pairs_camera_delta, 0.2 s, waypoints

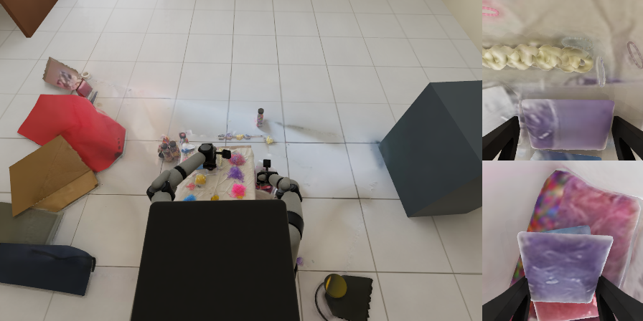R 138 113 1491, 0 12 99, 100 5 -1, 48. L -162 16 1370, -2 50 87, 5 87 -49, 68. Camera 1420, 1 -52 -85

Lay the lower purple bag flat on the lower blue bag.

R: position x=+1 y=+3 z=+0 rotation rx=-0.7 ry=-0.4 rz=-0.6 grip=-11 | L: position x=+2 y=+1 z=-1 rotation rx=+0.5 ry=+0.9 rz=+0.8 grip=+1
